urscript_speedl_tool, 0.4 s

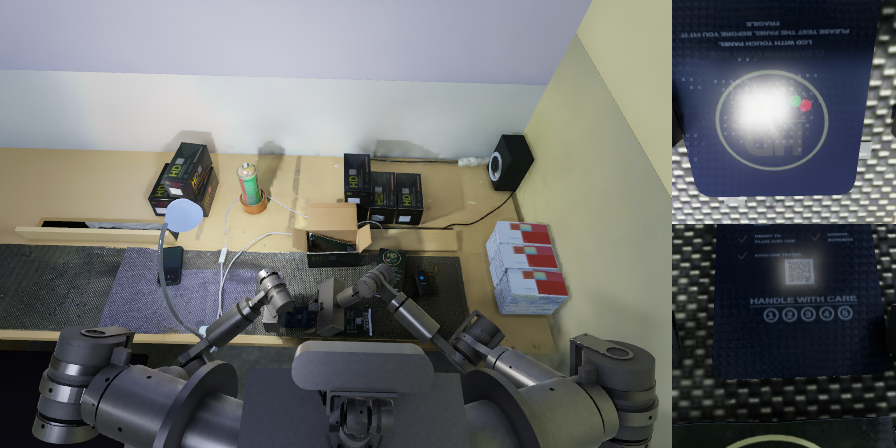R -66 1294 518, -58 82 2, 2 0 100, 84. L -170 1296 519, 0 100 0, -3 0 -100, 85. Camera 1313, 1 82 57, 100 -2 0

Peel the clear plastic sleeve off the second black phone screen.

speedl(in_tool([0.000, 0.000, 0.000, 0.00, 0.00, 0.00]), a=5) # right
rq_move(88) # right
speedl(in_tool([0.000, 0.000, 0.000, 0.00, 0.00, 0.00]), a=5) # left
rq_move(33) # left
